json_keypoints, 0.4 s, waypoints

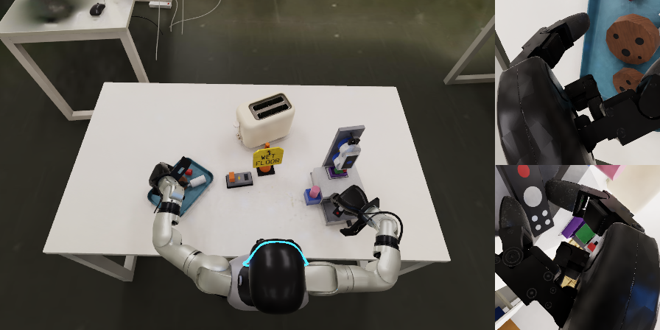R 271 -283 68, 21 -6 -98, 63 78 8, 26, tips 5 68 131, 3 103 127, -40 45 61. L 385 312 79, 36 -46 -82, -72 -69 7, 76, tips -8 -40 132, -10 -129 135, -41 -42 56. Camera -120 48 1046, 50 1 -87, 1 -100 0
{"right": {"points": [245.7, -274.9, 185.4, 256.6, -300.5, 66.5, 285.3, -264.9, 70.3], "thumb": [4.9, 67.9, 130.9], "index": [3.0, 102.9, 126.8], "middle": [-40.2, 44.5, 60.9]}, "left": {"points": [341.9, 366.2, 177.1, 350.0, 278.5, 82.6, 419.1, 344.6, 75.8], "thumb": [-8.5, -40.1, 132.0], "index": [-9.7, -129.3, 135.0], "middle": [-40.8, -41.9, 55.7]}}

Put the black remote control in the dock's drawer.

{"right": {"points": [252.3, -271.8, 173.9, 267.4, -285.5, 55.2, 280.1, -270.2, 56.8], "index": [2.9, 103.1, 126.9]}, "left": {"points": [342.0, 366.0, 177.2, 348.4, 276.9, 82.7, 420.7, 346.0, 75.6], "thumb": [-8.5, -40.2, 132.0], "index": [-9.6, -128.9, 135.0]}}
